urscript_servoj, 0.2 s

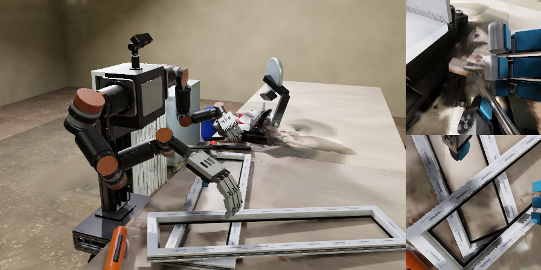R joints 148 -68 42 78 1 -65 -129, 593 -498 168, -29 8 -95, -65 72 25, 141, tips -101 -33 150, -163 -199 128, -134 -218 125, -104 -235 124. L joints -83 -75 -126 99 -91 -91 -64, 433 426 34, 42 41 -81, 82 -56 14, 0, tips -97 76 128, -85 92 118, -48 86 86, -24 102 78. Camera 990 -1678 863, -32 88 -34, 94 34 0
servoj([2.5795, -1.1817, 0.7399, 1.3569, 0.0144, -1.1308, -2.2438]) # right
rq_move(2) # right
set_thumb([-0.101, -0.033, 0.150]) # right
set_index([-0.163, -0.199, 0.128]) # right
set_middle([-0.134, -0.218, 0.125]) # right
set_ring([-0.104, -0.235, 0.124]) # right
servoj([-1.4553, -1.3114, -2.1935, 1.7284, -1.5924, -1.5800, -1.1234]) # left
rq_move(255) # left
set_thumb([-0.097, 0.076, 0.128]) # left
set_index([-0.085, 0.092, 0.118]) # left
set_middle([-0.048, 0.086, 0.086]) # left
set_ring([-0.024, 0.102, 0.078]) # left

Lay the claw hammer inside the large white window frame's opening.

rq_move(1) # right
set_thumb([-0.102, -0.034, 0.150]) # right
set_middle([-0.135, -0.219, 0.125]) # right
servoj([-1.4841, -1.3009, -2.2072, 1.7999, -1.5912, -1.5990, -1.2156]) # left
set_index([-0.085, 0.092, 0.119]) # left
